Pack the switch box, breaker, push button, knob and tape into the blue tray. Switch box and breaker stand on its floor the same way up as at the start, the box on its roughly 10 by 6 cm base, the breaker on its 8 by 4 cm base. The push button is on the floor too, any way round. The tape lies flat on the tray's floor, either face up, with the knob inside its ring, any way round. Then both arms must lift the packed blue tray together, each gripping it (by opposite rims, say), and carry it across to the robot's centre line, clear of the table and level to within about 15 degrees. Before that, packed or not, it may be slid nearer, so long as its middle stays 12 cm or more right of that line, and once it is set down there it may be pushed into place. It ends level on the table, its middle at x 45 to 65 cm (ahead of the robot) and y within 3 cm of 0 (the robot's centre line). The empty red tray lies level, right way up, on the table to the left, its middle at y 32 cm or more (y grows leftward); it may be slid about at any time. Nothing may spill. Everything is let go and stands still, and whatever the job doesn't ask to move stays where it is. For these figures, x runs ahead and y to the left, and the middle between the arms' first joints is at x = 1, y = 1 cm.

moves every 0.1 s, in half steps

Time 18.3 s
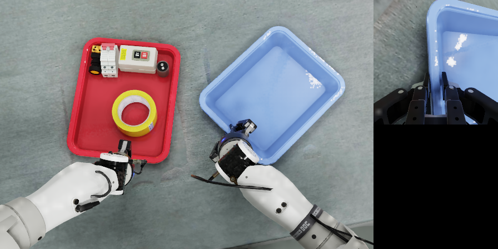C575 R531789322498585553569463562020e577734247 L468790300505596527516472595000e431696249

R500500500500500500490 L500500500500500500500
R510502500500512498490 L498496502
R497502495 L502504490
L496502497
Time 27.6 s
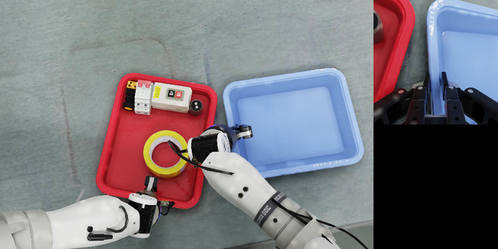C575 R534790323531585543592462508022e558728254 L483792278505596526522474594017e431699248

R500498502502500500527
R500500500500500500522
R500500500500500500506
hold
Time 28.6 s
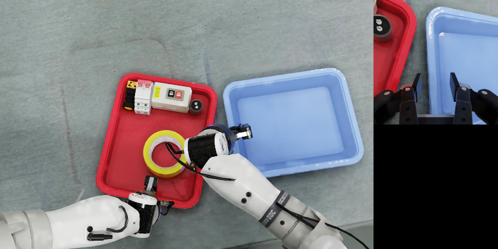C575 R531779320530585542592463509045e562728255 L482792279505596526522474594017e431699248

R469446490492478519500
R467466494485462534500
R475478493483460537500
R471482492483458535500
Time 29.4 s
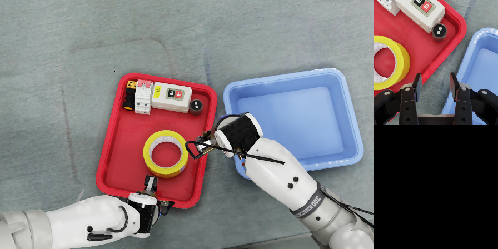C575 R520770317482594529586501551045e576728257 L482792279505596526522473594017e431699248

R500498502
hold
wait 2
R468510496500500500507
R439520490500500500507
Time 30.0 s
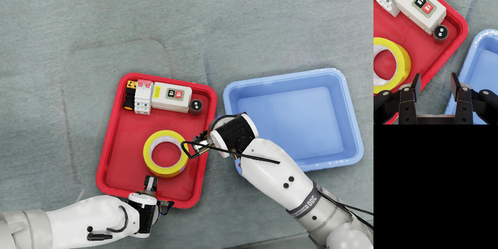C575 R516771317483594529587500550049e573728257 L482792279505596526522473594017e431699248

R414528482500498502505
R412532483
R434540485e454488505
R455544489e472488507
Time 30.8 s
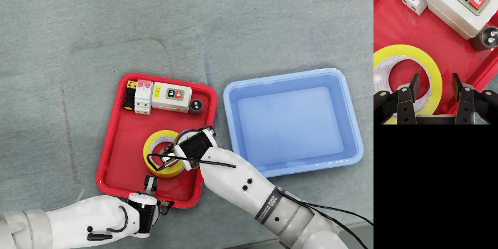C575 R500788314482594530586501551052e559726257 L482792279505596526522473594017e431699248

R497520495
R496506497e503496507
Re504496509
R503500505
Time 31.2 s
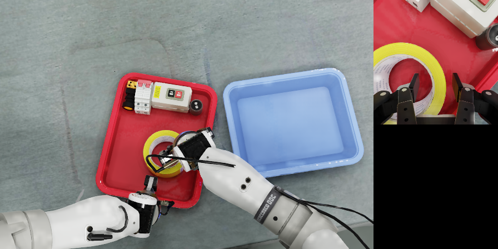C575 R499789313481594529586501551052e559726257 L482792279505596526522473594017e431699248

hold
hold
hold
hold
R500500500500500500460
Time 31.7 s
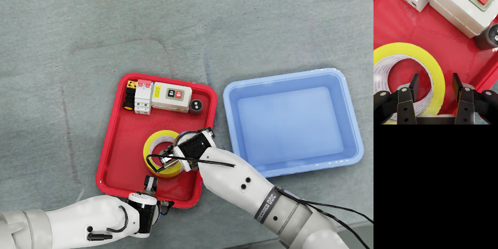C575 R500789313482594529586501551046e559726257 L482792279505596526522473594017e431699248

R500500500500500500460
R500500500500500500461
R500500500500500500479
R500500500500500500479
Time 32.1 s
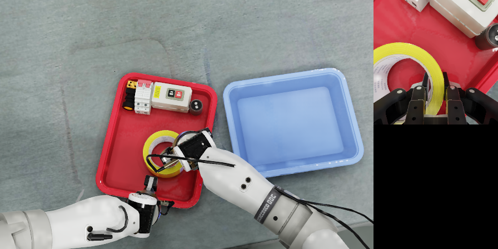C575 R500789313482594529586501551022e559726258 L482792279505596526522473594017e431699248

R500500500500500500479
R502470500
R504440501
R524428515
R545434523
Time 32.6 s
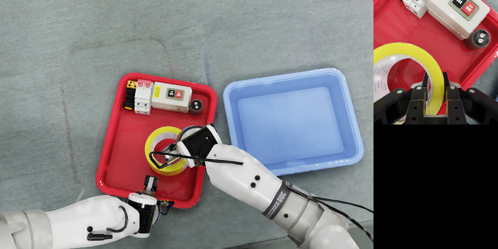C575 R503779314482594528586501551022e565725260 L482792279505596526522473594017e431699248

R581462536 L494500497500504500490
R602484544e588490519 L489500494500508500490
R619498547e591490513 L480500488500514500490
R619496549 L473502483498520500490
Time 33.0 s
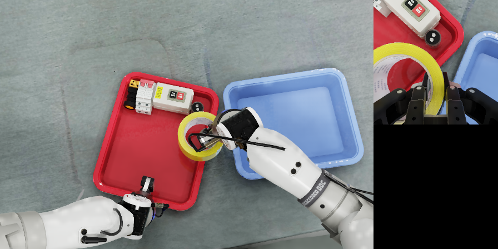C575 R524775323481594529586501551022e581723263 L479791278507596527529472592017e428697247

R615496546 L465502479498524500490
R616498545 L461502478498524500490
R618498545 L461502478498524502490
R620500545 L463502481498524502490
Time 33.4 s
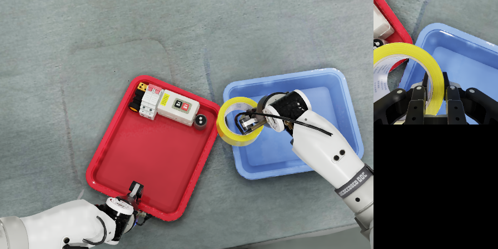C575 R547775331481594529586502551022e595720263 L472791276512596525545472585017e423693245

R602506540 L465502481498526502490
R585510535 L465502483498526502490
R555528523 L464502485498524500490
R537544517 L464502487498524500490
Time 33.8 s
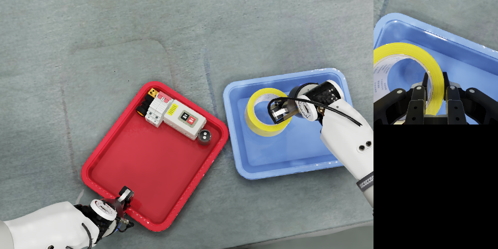C575 R563780338482594529586501551022e601717264 L465791273517596522560472574017e419689243

R515548507 L465502489498522502490
R500540500 L467502490498522502490
R492530498 L469502490498522502490
R494524499 L471502492498520502490
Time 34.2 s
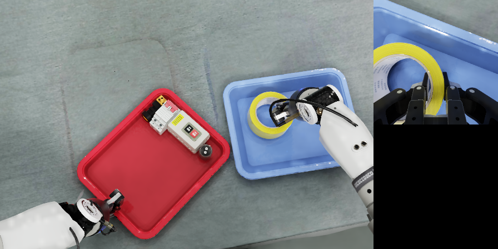C575 R565788338482594529586501550023e598718264 L459791272520596519572472563018e417685242

R494510501 L474502495500518502490
R494500501 L478502496500516502490
R494498501 L483504495498512502490
R494498501 L489502494498508502490
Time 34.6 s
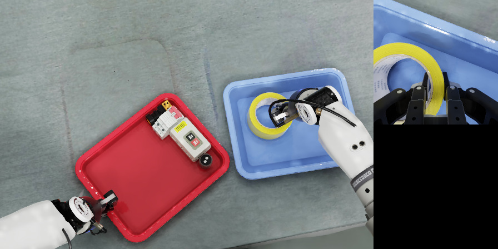C575 R565789338482594529587501550023e597718264 L456791273522596517579473555018e417683242

R494498501 L493502493
R494500501 L497504493
R496500499 L497504493
L497504493
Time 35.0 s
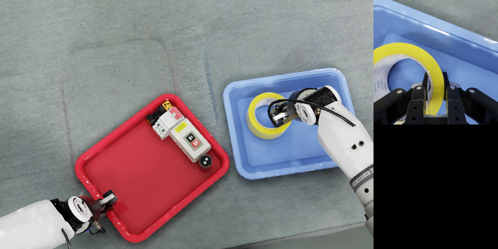C575 R564789338482594529586501551023e597718264 L455791273522596516579473555018e417683242

L497504493
L497504493
L499502496
L499502496
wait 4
R500500500500500500519
R500500500500500500519
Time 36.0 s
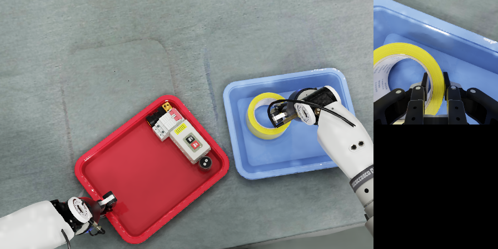C575 R564789338482594529586501551031e597718264 L455792272521596516579473555018e417683242

R500500500500500500516
hold
hold
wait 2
R500468500
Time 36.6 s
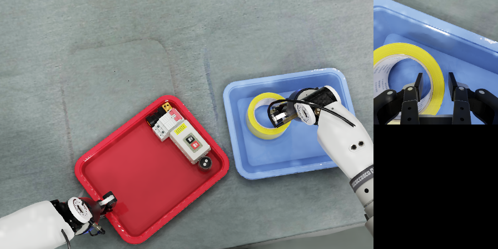C575 R564788338482594529586501551040e598718264 L455792272521596516579473555018e417683242

R500438500
R496420501
R489416496
R449442478500494500500
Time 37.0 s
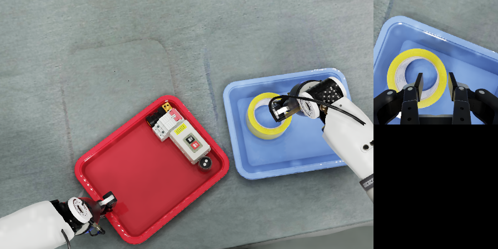C575 R561773336482594528586501551040e601716264 L455792272521596516579474555018e417683242

R415470463498488498500
R390490448496484497500
R384494445496484497500
R386496446494486499500
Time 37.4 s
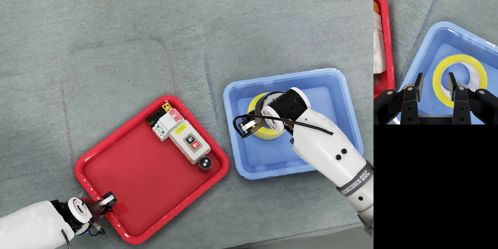C575 R540771326482595524581500559040e594719265 L455792272521596516579474555018e417683242

R389496450496486499500
R415496463498490500500
R440496472498492500500
R474498489
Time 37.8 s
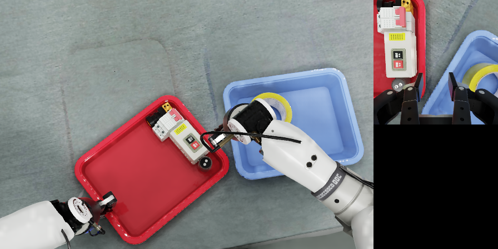C575 R525770319481596521577501564040e585720265 L455792272521596516579474555018e417683242

R491498496
hold
hold
R474512495500500500540
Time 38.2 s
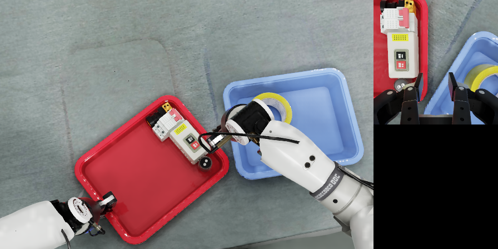C575 R524770319481596521577501564047e583721265 L455792272521596516579474555018e417683242

R451522489500500500540
R428530482500498500535
R420534483500496500517
R430536483498496500507
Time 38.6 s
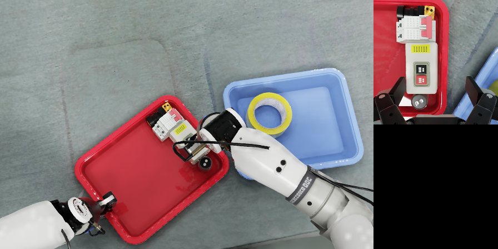C575 R511777316481596521576501565087e573722265 L455792272521596516579474555018e417683242

R447534488
R469536492
R483538495
R494538497e492498500
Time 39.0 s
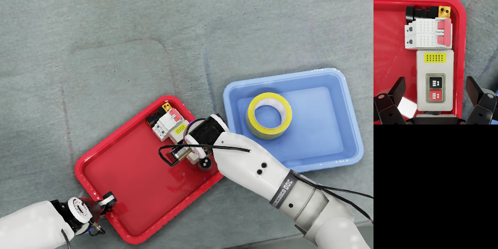C575 R505784315481596520576501565087e566722264 L455792272521596516579474555018e417683242

R499534496e495496503
R502516502
R500504500
hold
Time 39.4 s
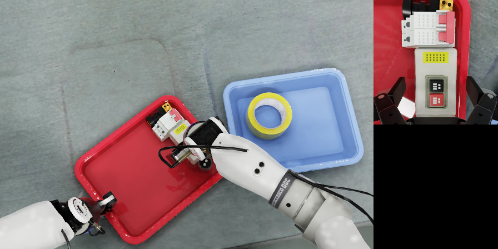C575 R505788315482596520576501565087e565722264 L455792272521596516579474555018e417683242

hold
hold
R498500500500500500460
R498500500500500500460
R500500500500500500460
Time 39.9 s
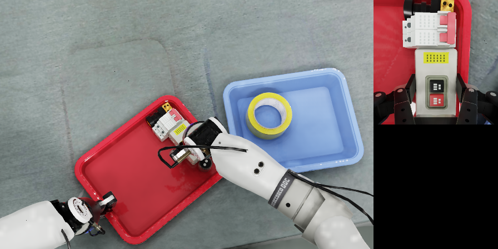C575 R505787315482596520576501565059e565721264 L455792272521596516579474555018e417683242

R500500500500500500460
R500500500500500500460
R500500500500500500460
hold
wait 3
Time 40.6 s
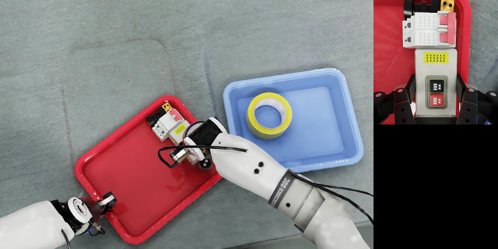C575 R505787315482596520576501565059e565721264 L455792272521596516579474555018e417683242

R500468500
R502434500
R518418512
R537418517
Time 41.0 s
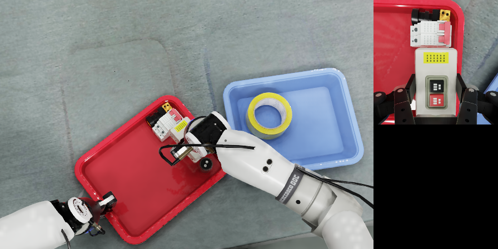C575 R507775314482596519575501566059e571720266 L455792272521596516579474555018e417683242

R578448529502514500490
R609476539504528501490
R631498539500530500490
R631500537500526500490
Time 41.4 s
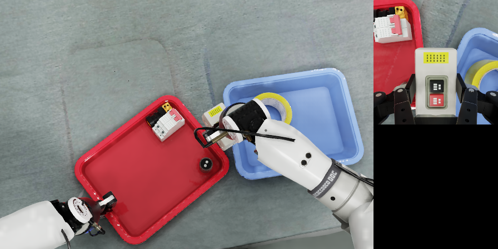C575 R528770321484596523585501552059e586719267 L455792272521596516579474555018e417683242

R633500540500526498490
R631500539500526500490e579482491
R633498540502526500490e575480490
R637498540502528498490
